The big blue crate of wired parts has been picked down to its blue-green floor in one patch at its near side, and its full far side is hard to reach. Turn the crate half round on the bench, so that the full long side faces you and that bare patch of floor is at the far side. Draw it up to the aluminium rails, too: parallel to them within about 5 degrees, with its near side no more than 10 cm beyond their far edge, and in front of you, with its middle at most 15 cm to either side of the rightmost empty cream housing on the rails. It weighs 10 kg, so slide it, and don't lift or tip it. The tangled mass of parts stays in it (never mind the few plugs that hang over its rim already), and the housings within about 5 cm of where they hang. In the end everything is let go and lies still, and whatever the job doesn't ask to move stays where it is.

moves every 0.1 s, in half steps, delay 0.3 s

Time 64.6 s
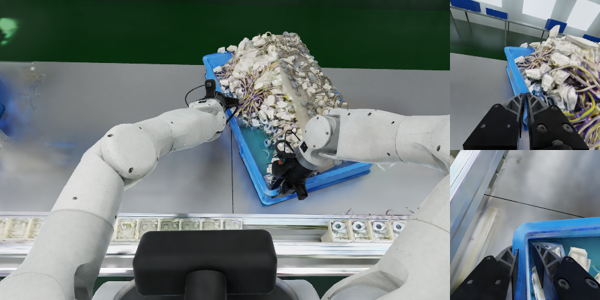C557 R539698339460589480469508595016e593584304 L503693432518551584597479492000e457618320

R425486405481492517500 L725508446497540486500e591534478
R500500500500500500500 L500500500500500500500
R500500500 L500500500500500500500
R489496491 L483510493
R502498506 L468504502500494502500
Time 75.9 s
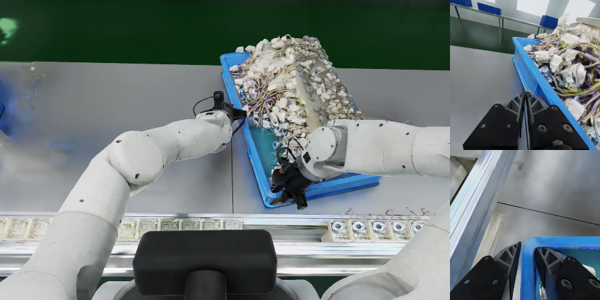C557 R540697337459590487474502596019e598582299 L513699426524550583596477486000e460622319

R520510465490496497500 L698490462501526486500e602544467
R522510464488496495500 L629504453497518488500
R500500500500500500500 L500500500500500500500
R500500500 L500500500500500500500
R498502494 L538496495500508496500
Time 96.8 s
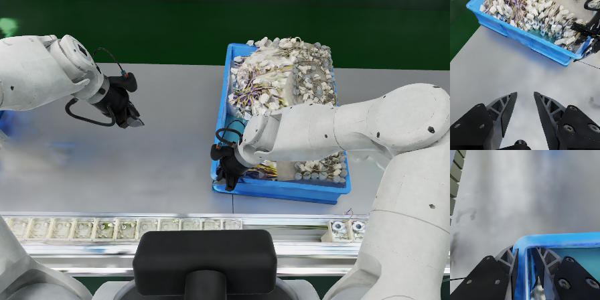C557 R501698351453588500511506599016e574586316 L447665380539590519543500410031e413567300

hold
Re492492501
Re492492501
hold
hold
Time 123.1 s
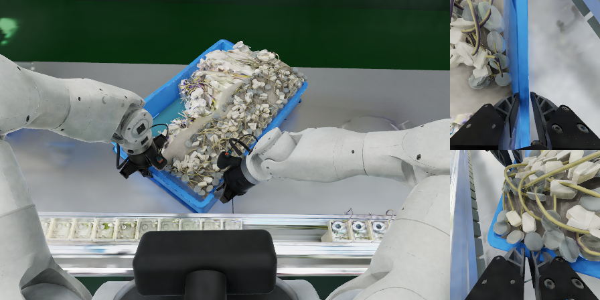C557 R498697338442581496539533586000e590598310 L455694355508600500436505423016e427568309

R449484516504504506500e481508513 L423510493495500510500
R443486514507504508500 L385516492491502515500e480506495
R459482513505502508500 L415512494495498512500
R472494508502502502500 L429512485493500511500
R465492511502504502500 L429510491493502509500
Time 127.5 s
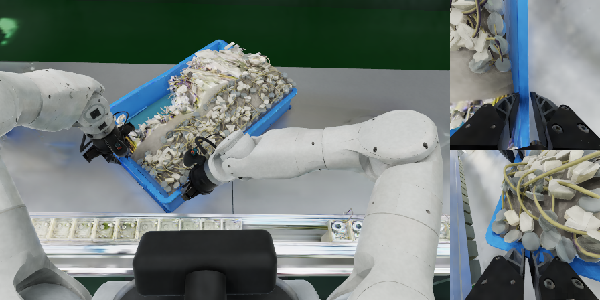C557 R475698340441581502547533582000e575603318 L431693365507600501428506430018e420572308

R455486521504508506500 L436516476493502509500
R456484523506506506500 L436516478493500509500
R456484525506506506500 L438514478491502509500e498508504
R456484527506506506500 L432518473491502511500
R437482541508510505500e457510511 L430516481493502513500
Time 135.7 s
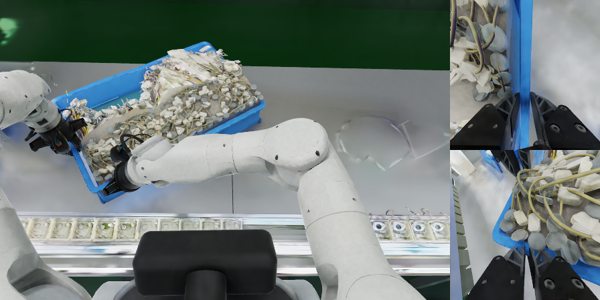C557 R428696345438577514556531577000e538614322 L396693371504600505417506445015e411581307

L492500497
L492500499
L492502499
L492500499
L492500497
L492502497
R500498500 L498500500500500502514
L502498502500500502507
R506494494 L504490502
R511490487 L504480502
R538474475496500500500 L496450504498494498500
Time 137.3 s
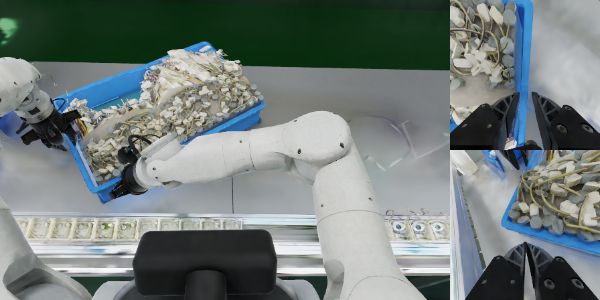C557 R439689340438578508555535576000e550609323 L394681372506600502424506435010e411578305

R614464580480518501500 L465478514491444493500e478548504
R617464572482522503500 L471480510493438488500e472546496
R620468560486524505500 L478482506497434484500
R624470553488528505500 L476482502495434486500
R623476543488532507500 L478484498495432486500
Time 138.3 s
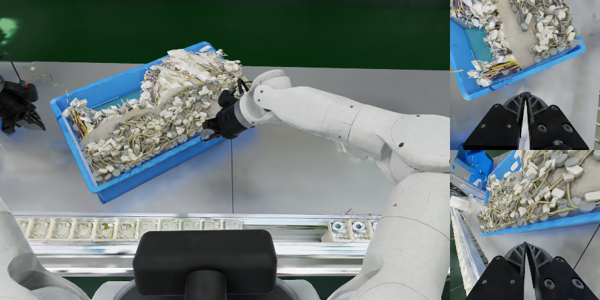C557 R496674373434575510572558538000e586600312 L380670375526596506530498404000e404590304

R594512550494536506500 L482488497503434480500
R588518558496538506500 L480490497507434481500
R579526563496536506500 L480490497509434481500
R571532569496536506500 L482488497511436481500e467466436
R562538580499536508500 L482488499513436483500e469470428
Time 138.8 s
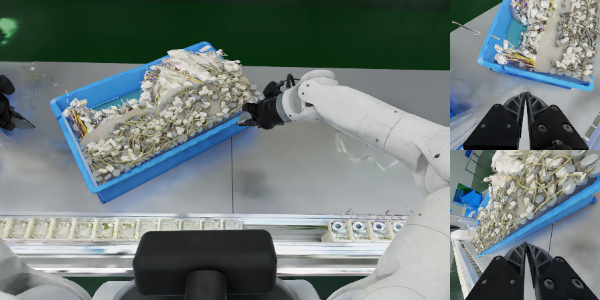C557 R519673387436571530576564513000e595600306 L374668374532591527579490440000e396585294

R550542585499534508500 L480490495513434485500
R541548593498534506500 L486488497517434485500
R535550598498534506500 L488486499519436487500
R525552595500532506500 L490486501519440489500
R518552591500530506500 L490488501518444493500
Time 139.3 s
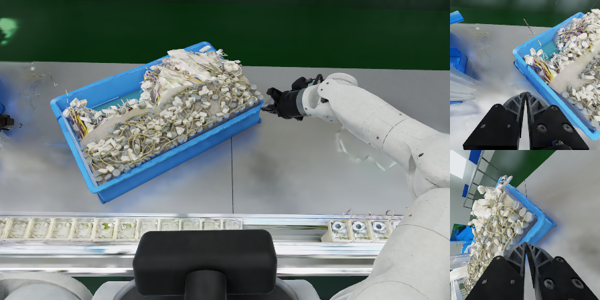C557 R535680407444567548573568490000e593606308 L367667373520583551598482490000e387580277

R502540556498518504500 L498490502514464495500e491508465
R488530527498508502500 L504492502508484495500e499496486
R485516509 L496496500502494500500
R490508499 L498496500
R492504495
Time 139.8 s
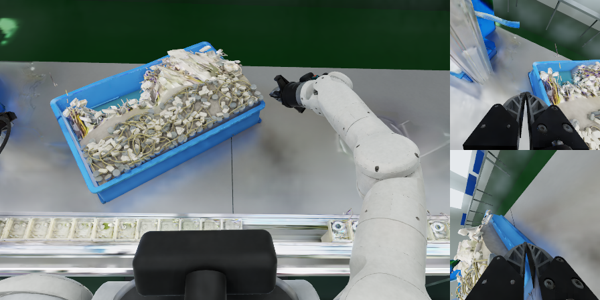C557 R544688429455565562565571473000e576617317 L364665373498575567591474532000e381584260

R494504496
hold
R496502498
hold
R494504498
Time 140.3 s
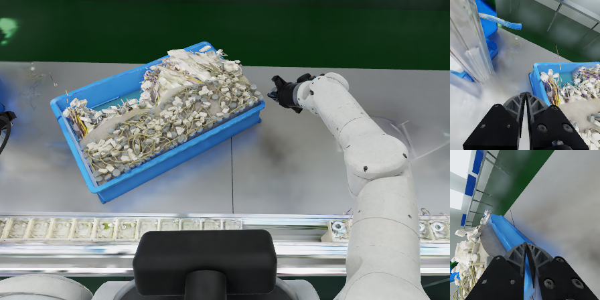C557 R542690430455565562564571472000e573619317 L364665373497574567591474533000e381584260

R490506499
R480512497500498502500
R470514496
R468518494
R468516494
R472514494
R478512496e496516498
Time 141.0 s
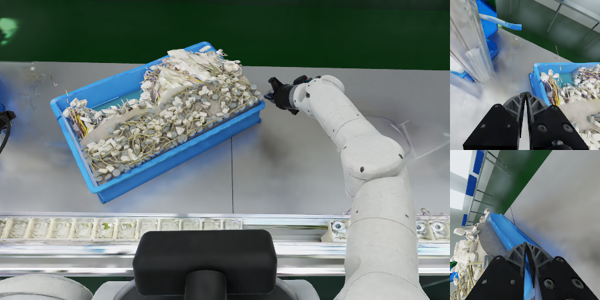C557 R538692429455564562564572473000e572620318 L364664373497574567591474533000e381584260

R484508497e498514496
R490510495
R496506496
R496502498
R496502498
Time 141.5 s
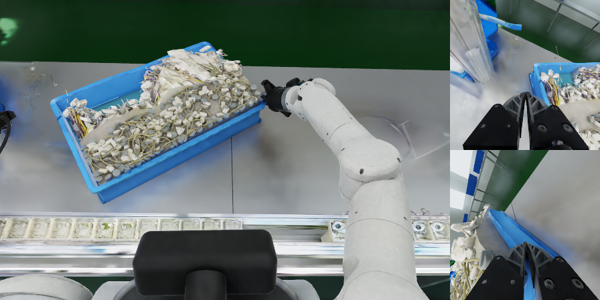C557 R534694429454564562564572473000e571622317 L364664373497574567591474533000e381584260

R496502498
R496502498
R496502498
R496502498
R496502498
R496502498
R496502498
hold
R502498502
R504494504
R490498499
R475500494
R475498490
R465500484
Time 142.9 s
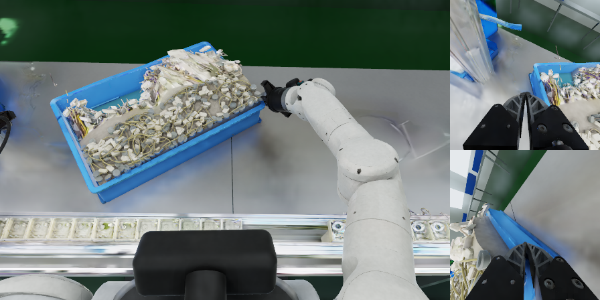C557 R534694429454564562564572472000e570622318 L364665373497574567591474533000e381584260

R453502481498494502500
R444504474496490502500
R433504467494486502500
R431504465492484505500
R425504459490482505500
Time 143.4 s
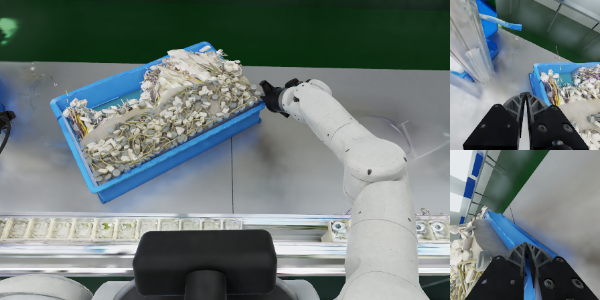C557 R534694429460565565565570471000e573621317 L364665373497574567591474533000e381584260

R417506454490480505500
R414506452490478505500
R412508448488478505500
R412508442486476505500e500504500
R409508438486474505500e502504498
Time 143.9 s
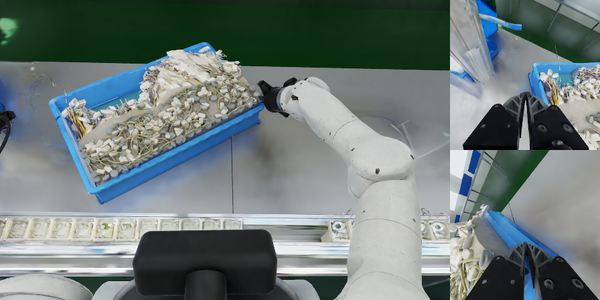C557 R533693427460568562568567471000e575619317 L364665373497574567591474533000e381584260

R409510436486476507500
R390514420482472505500
R380514412480468507500
R374514413483468509500
R376512418487470511500
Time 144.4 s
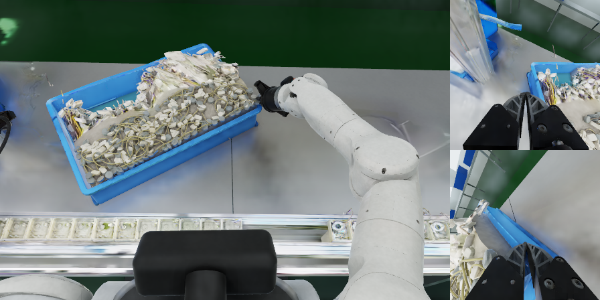C557 R531692425461571558571564470000e576618317 L364665373497574567591474533000e381584260

R390508424487474509500
R319520380477458516500
R366506415487470515500
R382506418487472511500
R307514375479456518500
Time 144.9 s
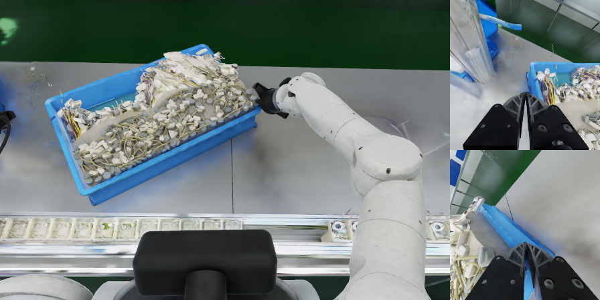C557 R531693422462574555573560469000e577617316 L364665373497574567591474533000e381584260

R372500415487470513500
R303510374479456519500
R372500423489472515500
R303508382484458523500
R377500426491474517500
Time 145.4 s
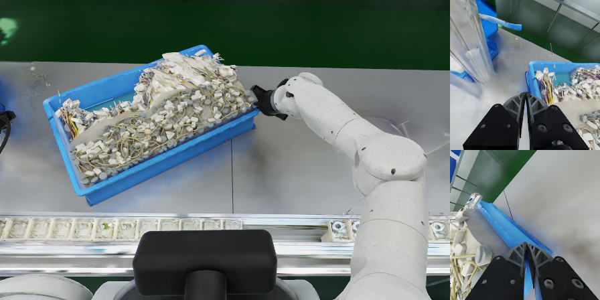C557 R533693421466576555575558467000e577617316 L364665373497574567591474533000e381584260

R308506389486460523500e502510498
R356504416489468519500e496510500
R372502419487472515500
R295504382484458525500e498510500
R370502425491472517500
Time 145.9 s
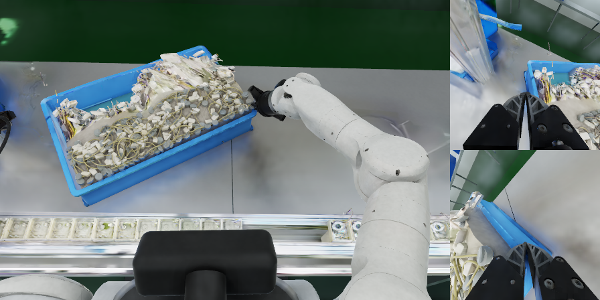C557 R535693421468577556576556466000e578617316 L364665373497574567591474533000e381584260

R302506388484460525500e496512500
R373500427489474517500
R304504391486462527500e492514501
R373502429491474517500
R306506395486462527500e490516501
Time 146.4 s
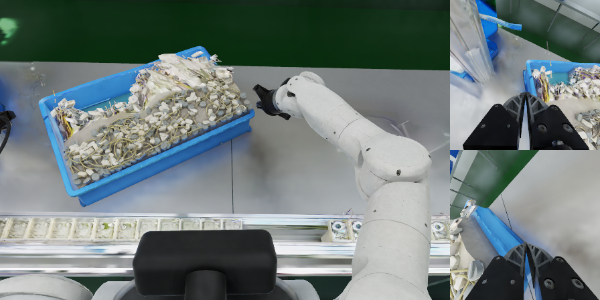C557 R526693416464578551576557469000e579617315 L364665373497574567591474533000e381584260

R348506416489470519500e488514503
R368504421489474515500
R294506386486460525500e486514503
R339508409489468519500e486514503
R364508421489474517500
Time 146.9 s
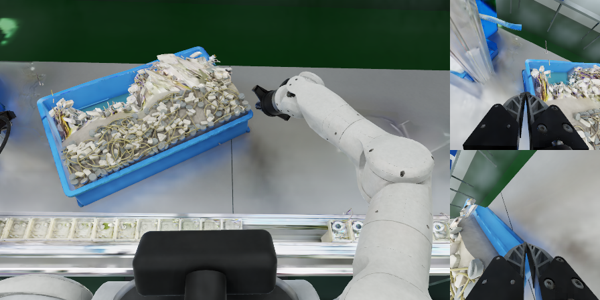C557 R529693416466578552576556467000e580617315 L364664373497574567591474533000e381584260

R292510386486460525500e482516505
R500500500500500500500
R500500500500500500500
R515498507
R531494514502506496500
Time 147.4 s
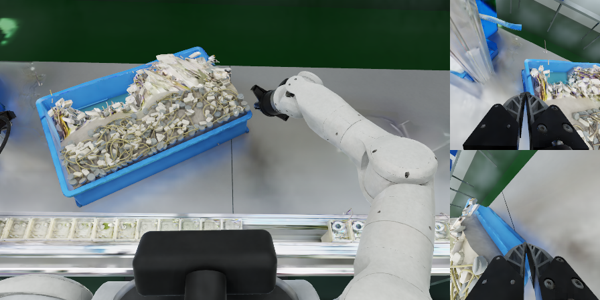C557 R530692416466578553576556467000e581617315 L364664373497574567591474533000e381584260

R514498505
R512498505
R510498505
R510498505
R506498504
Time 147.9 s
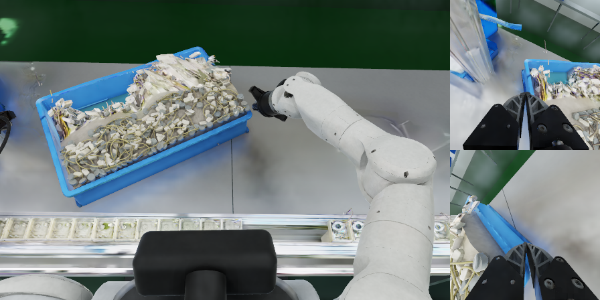C557 R529692416467578553577555467000e580617315 L364664373497574567591474533000e381584260

R504498502
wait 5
R490506507500498502500
R479510510500496504500
R467516508500494504500
R462518507500494504500
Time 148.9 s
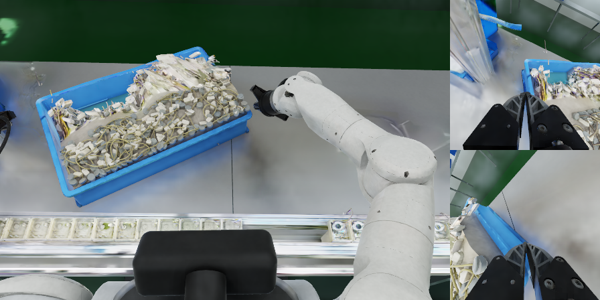C557 R531692418467578554576555466000e579617315 L364664373497574567591474533000e381584260

R468514502
R463508493498494504500
R459504489500492506500
R467502490500494504500
R467502486498492504500
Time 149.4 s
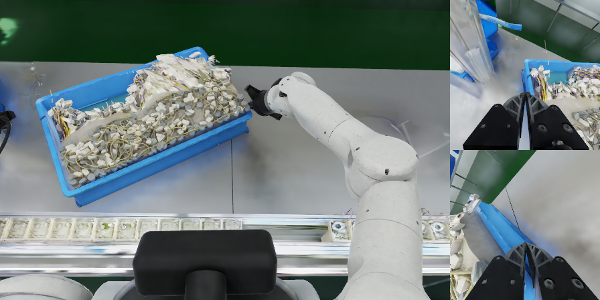C557 R524694419463577553576558469000e575619317 L364664373497574567591474533000e381584260

R455500481499488508500
R444500474497486508500
R435500466497484508500
R429500465495482508500
R423500457493480509500
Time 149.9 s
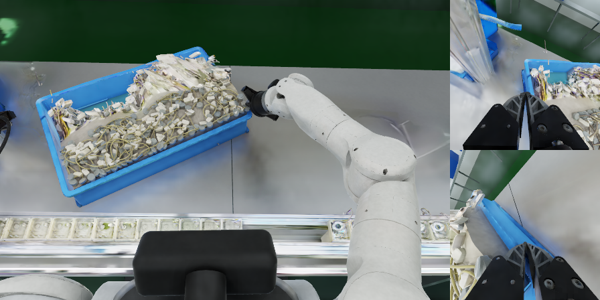C557 R522694419461576553576559472000e574619317 L364664373497574567591474533000e381584260

R414500452493478511500
R408500448493476511500
R404500443491474513500
R399500437491472513500
R368502415489468515500e494502502
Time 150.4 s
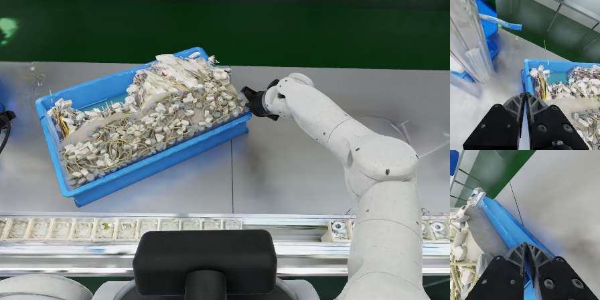C557 R522694418460576551576559473000e575619317 L364664373497574567591474533000e381584260

R384502422491476511500
R395502435491478511500
R383504426491478511500e492506503
R374504423491478511500e490506503
R391502433493480511500
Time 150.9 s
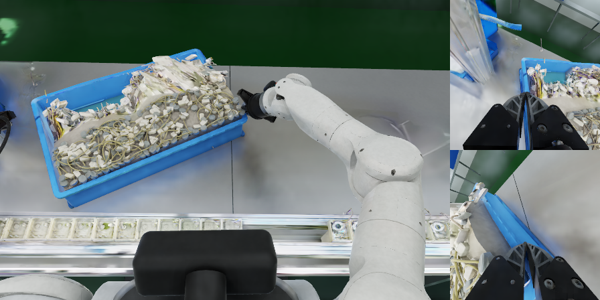C557 R519693415458576548577558475000e577618316 L364664373497574567591474533000e381584260

R333506403489470515500e486510503
R385504434493480511500
R347506412489472517500e484510505
R381502430493478513500
R333506405489470519500e482512505
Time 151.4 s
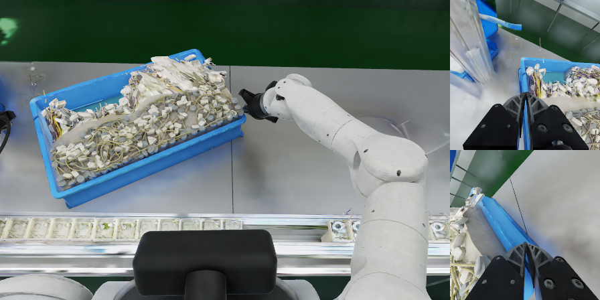C557 R518693412460577549578557474000e578618316 L364664373497574567591474533000e381584260

R374504425493478513500
R325506400489468519500e478512508
R372506423491476515500
R306510391487466521500e474514508
R371506427493476513500
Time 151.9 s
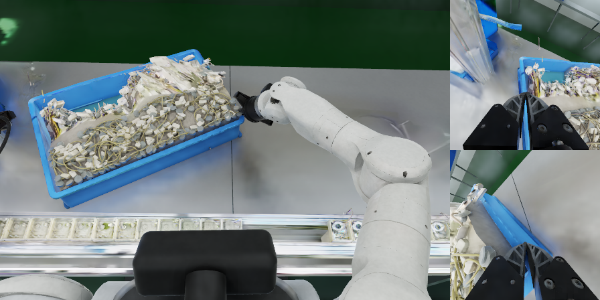C557 R523693414465578552578555471000e579617315 L364664373497574567591474533000e381584260

R316510399487466521500e471514510
R500500500500500500500
R500500500500500500500
R506500504
R521496509
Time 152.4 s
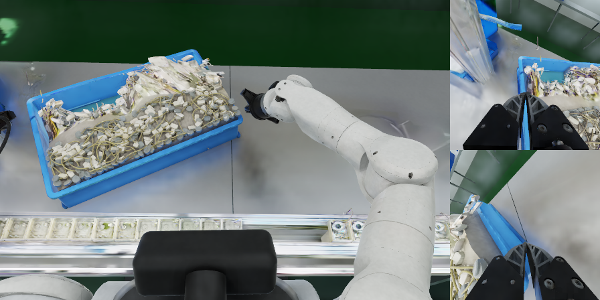C557 R523692413466578553578555470000e581617314 L364664373497574567591474533000e381584260

hold
hold
hold
hold
R488506501500494504500
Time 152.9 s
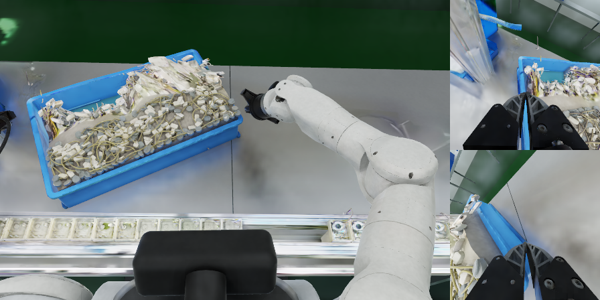C557 R523692413466578553578555470000e580617315 L364664373497574567591474533000e381584260

R474512500501488508500
R468520496501486510500
R463522493499484510500
R474518494498490506500
R471508490501484510500
R463500485501474516500
R477504490499484510500
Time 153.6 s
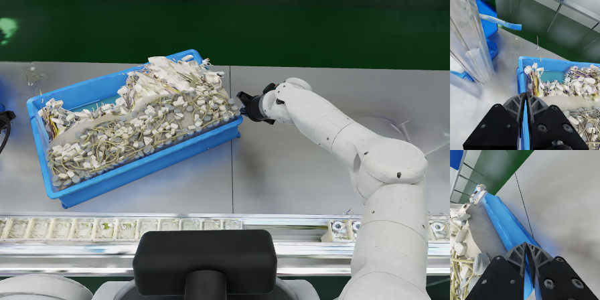C557 R517695413455574549577561479000e578619315 L364664373497574567591474533000e381584260

R467504484499480512500
R454500477499468520500
R444500472497476514500
R433500467494488506500
R431498463494488506500
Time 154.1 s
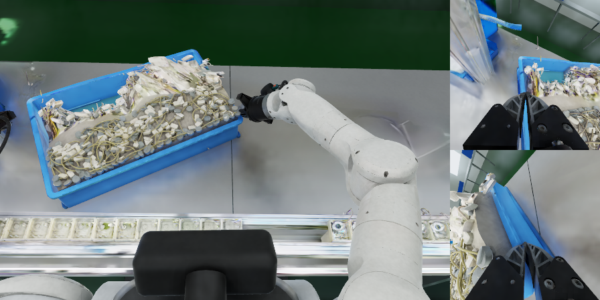C557 R514694412441568542573568492000e575621316 L364664373497574567591474533000e381584260

R425494457493486509500
R418494452491484509500
R414494448491482511500
R412494448491482513500
R391494435489478515500e486502505
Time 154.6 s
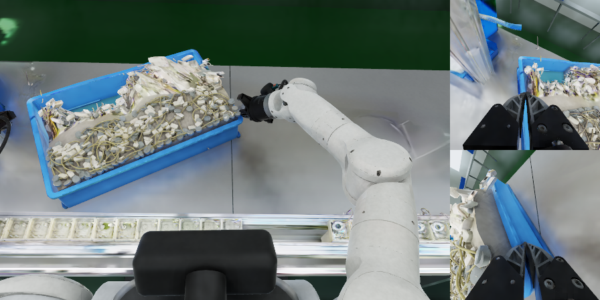C557 R514695412441570541574567493000e574621317 L364664373497574567591474533000e381584260

R403494439491480513500
R404494441491480513500
R376492424489476515500e488500505
R397492435491480513500
R403492439491480515500
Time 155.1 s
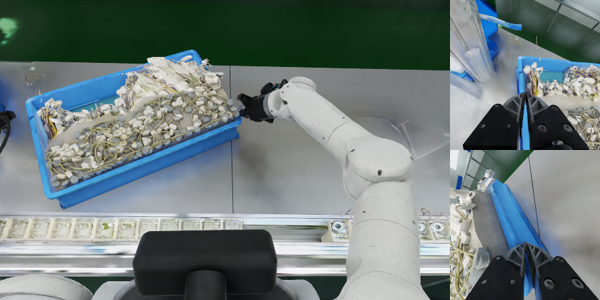C557 R514695411442571540575566493000e574620317 L364664373497574567591474533000e381584260

R400488441491480517500e488504505
R410490446493482515500
R414492448493482513500
R420490451493484513500
R423490453493486513500
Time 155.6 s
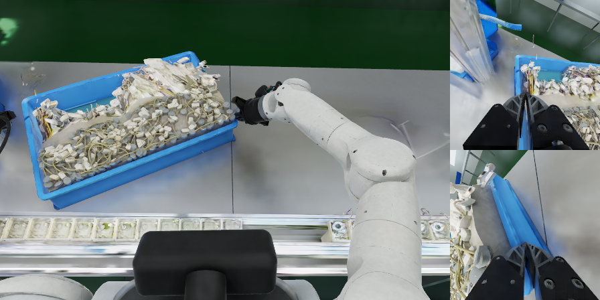C557 R510695408441571537575566493000e575620316 L364664373497574567591474533000e381584260

R423490453493486513500
R423492453493484513500
R423490453493484513500
R420490451493484513500
R420490449493484513500
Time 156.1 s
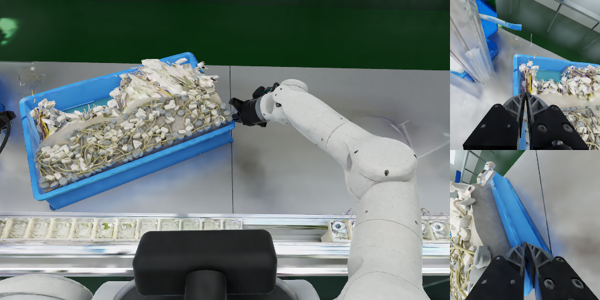C557 R508695407441571537575566493000e575620316 L364664373497574567591474533000e381584260

R420490449493484513500
R402490441493482515500e490504503
R416492448493484515500
R418492448493484515500
R420490449493484513500
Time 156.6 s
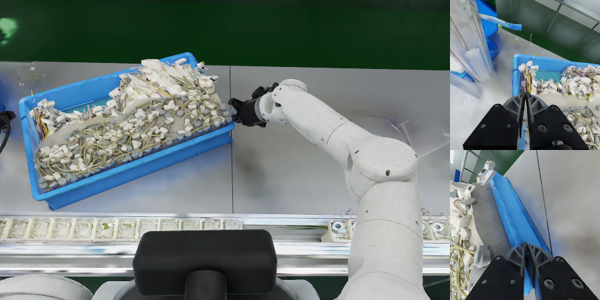C557 R508695406441572537575565493000e575620316 L364664373497574567591474533000e381584260

R422490451493486513500
R425492455493486513500
R427492457495484512500
R427492457495484512500
R427492457495484512500
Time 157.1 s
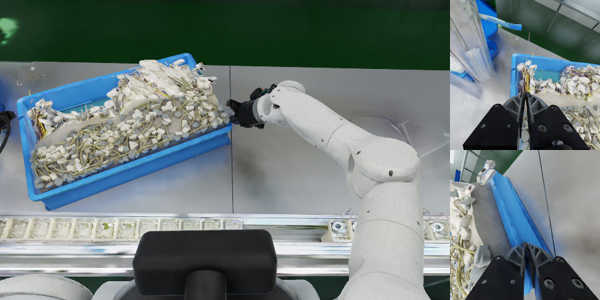C557 R506695405441572537575566493000e576619316 L364664373497574567591474533000e381584260

R500500500500500500500
hold
R490498495
R490500495
R490500495
R490500495
R490498495
R490498495
R492498495
R492498495
R492500495
R492500495
R498498500 L500500500500500500532
R506498504 L500498500500500500532
R512494505 L495506508500498504522
R521494507 L489512515502496506500
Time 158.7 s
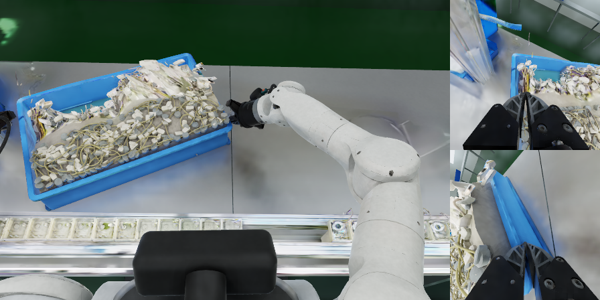C557 R506695405440572536575566493000e576619316 L364664373497574567591474533009e381584261

R555478512502502498530 L476532534505492516500
R591464518502504498530 L463548551506488524500
R623460503502508496521 L473548540503492520500
R637466486504510494505 L482540525501494514500
R644472472504512494500 L483530517499496510500
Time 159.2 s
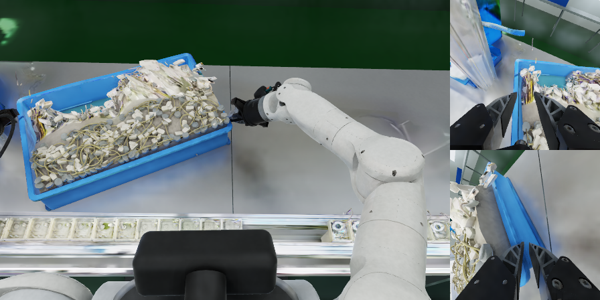C557 R512692405439571535574567494017e579618315 L360667379488571570591480536031e382585265

R646474470502514496500 L487520517501498508500
R646474468502512494500 L487516517503496508500
R644474468502512494500 L489518515501496508500
R642474466502512496500 L489516515501498508500
R642476464502510496500 L489516513501498508500
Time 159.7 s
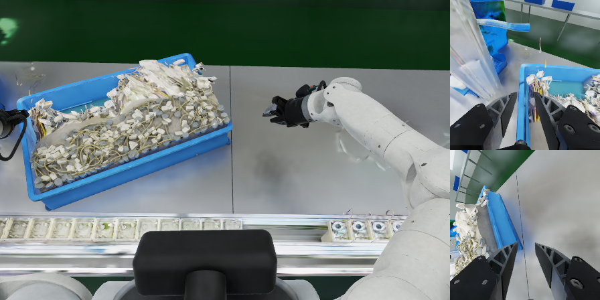C557 R542684399444573540576564490029e598611303 L355674386477567570591489540031e385587277

R642476466500510494500 L489516513500498506500
R638474466498508494500e531476452 L489514515500498506500
R638474468498506496500e521476462 L489512515502496506500
R640468472500506496500 L491514513502498506500
R638466472498506496500 L489514513501498508500
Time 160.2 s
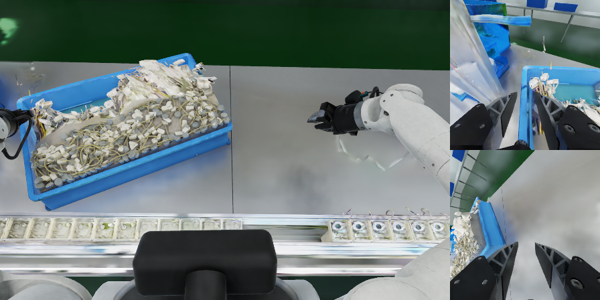C557 R577678388449575542578561485029e610606288 L352678390470564571590495542031e388589284

R638474468494504496500 L489514513501498508500
R628476471494504496500 L491512513500498506500
R625462479496500494500 L491512511500498504500
R584456502 L495508508
R548480503 L496506504500498502500
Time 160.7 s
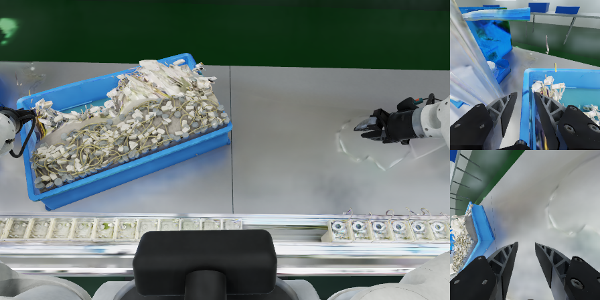C557 R609675377450578538578560479029e611602286 L350681393465561571590500544031e390591289

R520498499
R510504497
R504502500
R504502500
R504502500
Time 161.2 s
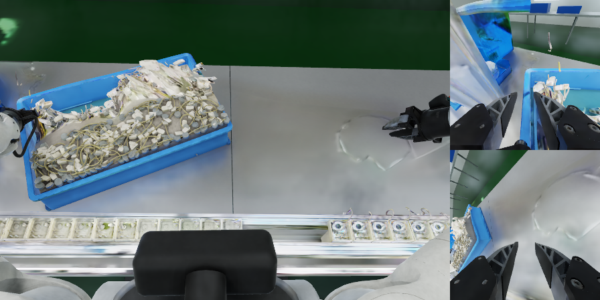C557 R620669378451578539579559481029e607599292 L349682395464561571589501545031e391593291

R504500500
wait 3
L496504506
L493508511
L490520523500502502500
L484530531
